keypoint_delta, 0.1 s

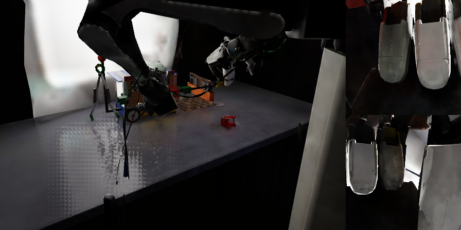R 197 303 1060, -17 98 6, 46 13 -88, 14, tips 41 90 66, 42 50 71, 27 74 5, 41 73 -7, 56 69 -19. L -58 303 915, 42 60 68, -24 -65 72, 31, tips 34 -101 74, 36 -45 77, 19 -74 13, 33 -75 -2, 47 -74 -14. Camera 412, 0 38 92, 100 0 0

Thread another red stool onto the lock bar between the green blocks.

R500500500506502488494498512t500500500i500500500 L503502498496489512504510488t499496501i500503501
